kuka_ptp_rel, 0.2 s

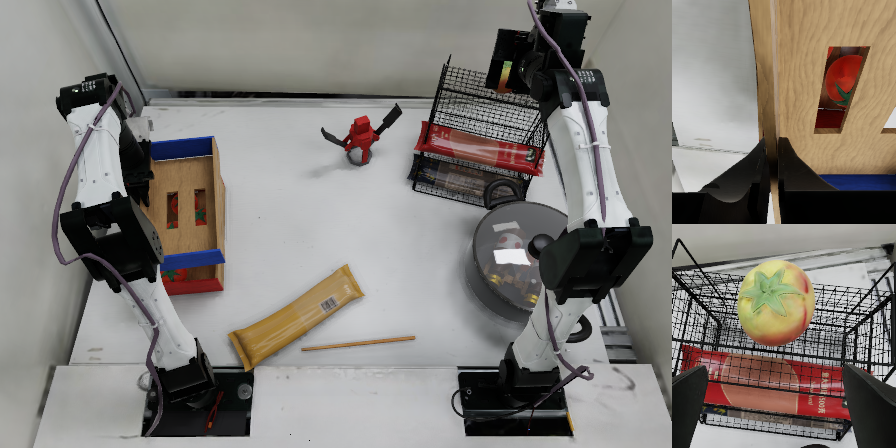R joints 2 108 121 -42 9 6, 525 -311 326, 86 -14 -49, -16 -99 0, 87. L joints 18 117 121 -90 -2 9, 341 427 172, 3 3 -100, 16 -99 -3, 5. Camera -155 46 951, 49 -1 -87, 0 -100 1

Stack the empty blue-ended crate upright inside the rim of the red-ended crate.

R: GRIP(87.6)
L: PTP_REL {A1 0.64, A2 0.33, A3 0.16, A4 0.09, A5 0.10, A6 0.86}
L: GRIP(0.0)
